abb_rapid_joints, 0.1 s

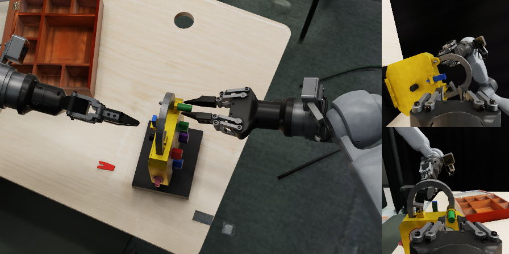R joints -10 71 -34 69 41 -6 -63, 457 190 192, -20 95 -23, 98 19 -5, 23. L joints 116 17 -35 -87 -116 23 70, 383 263 218, 20 -95 -22, -23 -27 94, 30. Camera 108 33 1015, 35 15 -92, 40 -92 0
T_ROB_R: MoveAbsJ [-10.4,71.0,-33.6,69.0,41.1,-5.5,-63.0], vmax, fine, tool0;
T_ROB_R: g_MoveTo 22.6;
T_ROB_L: MoveAbsJ [115.8,17.2,-35.1,-87.5,-115.7,23.3,70.0], vmax, fine, tool0;
T_ROB_L: g_MoveTo 30.2;

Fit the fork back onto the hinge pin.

T_ROB_R: g_MoveTo 23.1;
T_ROB_L: MoveAbsJ [116.0,19.5,-35.5,-85.8,-112.2,21.6,70.5], vmax, fine, tool0;
T_ROB_L: g_MoveTo 31.3;
